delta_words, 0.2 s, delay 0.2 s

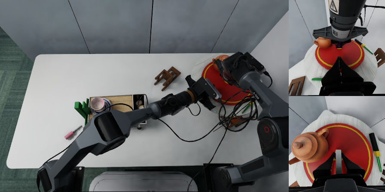R 377 676 391, 38 89 26, 58 0 -82, 16. L 286 665 344, 82 30 49, 51 1 -86, 0. Camera 837, 1 91 41, 100 -1 0

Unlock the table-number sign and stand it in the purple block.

R left 1 up 1 away 1 cw 13 close 16 L down 19 near 1 tipnear 2 tipleft 3
